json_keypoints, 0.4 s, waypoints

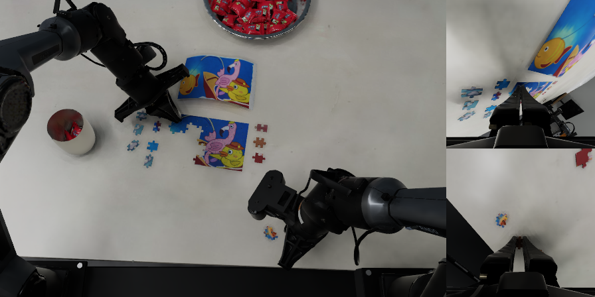R 113 -139 14, -1 -1 -100, 85 -52 0, 13. L 329 97 17, -22 -55 -80, 36 -81 46, 0. Camera -1 -4 704, 36 1 -93, 2 -100 0
{"right": {"points": [114.4, -138.3, 133.8, 99.0, -130.7, 13.9, 127.3, -148.1, 13.7]}, "left": {"points": [355.8, 163.1, 113.0, 333.0, 88.5, 21.3, 325.7, 104.7, 12.1]}}

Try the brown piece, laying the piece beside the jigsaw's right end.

{"right": {"points": [135.6, -106.2, 168.2, 125.1, -103.2, 48.3, 142.1, -113.8, 48.2]}, "left": {"points": [354.6, 163.4, 108.6, 332.2, 90.5, 15.4, 325.1, 106.9, 6.5]}}
